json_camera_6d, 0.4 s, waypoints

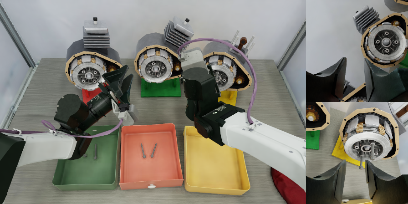R 165 -60 677, 23 -59 78, 88 -22 -42, 32. L -73 -80 638, 77 -61 18, 35 64 69, 31. Camera 709, 0 -60 -80
{"right": {"position": [0.165, -0.060, 0.677], "rotation": [-0.417, -0.780, -0.467, 0.880, -0.218, -0.423], "gripper": 0.032}, "left": {"position": [-0.073, -0.080, 0.638], "rotation": [0.537, 0.463, -0.705, 0.348, 0.640, 0.685], "gripper": 0.031}}

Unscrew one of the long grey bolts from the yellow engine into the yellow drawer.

{"right": {"position": [0.191, -0.069, 0.672], "rotation": [-0.354, -0.790, -0.500, 0.878, -0.097, -0.468], "gripper": 0.032}, "left": {"position": [-0.073, -0.080, 0.638], "rotation": [0.537, 0.463, -0.705, 0.348, 0.640, 0.685], "gripper": 0.032}}
